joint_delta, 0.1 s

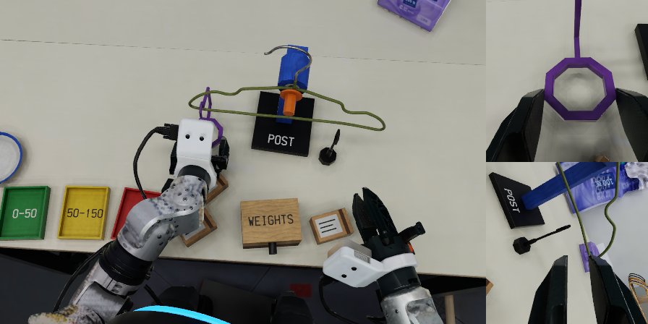R joints 13 -22 -6 -32 -34 -13 30, 286 -123 131, 86 49 -14, 33 -33 88, 16. L joints -16 14 -15 -18 -39 48 48, 346 133 43, 84 14 -53, 17 -99 0, 56. Camera 82 -9 712, 34 10 -94, 27 -96 0

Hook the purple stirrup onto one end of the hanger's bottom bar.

R500500500500500500500501 L517514494527515459466490
